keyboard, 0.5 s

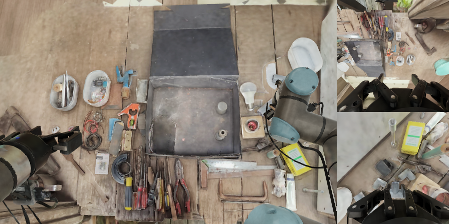R 311 983 248, 7 100 -1, -79 5 -61, 38. L -306 591 114, 1 86 50, -100 0 2, 87. Camera 1029, -8 97 25, 100 9 0

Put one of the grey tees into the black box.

R> d1 f17
